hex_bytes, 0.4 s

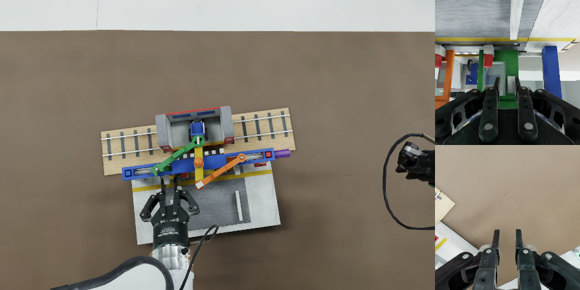R 399 614 41, 0 100 0, 81 0 -59, 20. L -107 739 18, -12 51 85, -99 0 -14, 26. Camera 873, 1 99 15, 100 -1 0

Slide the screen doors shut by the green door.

800800800800800800C727FD76D800800800800B58
